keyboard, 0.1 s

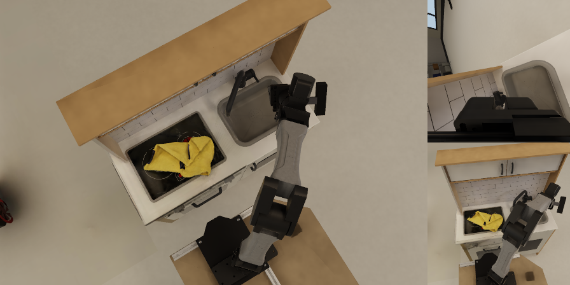R 173 1061 420, 3 74 67, 7 67 -74, 0. Camera 1182, 0 97 23, 100 0 0

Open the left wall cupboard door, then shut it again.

> r5 s9 i4 q5 l2 z13
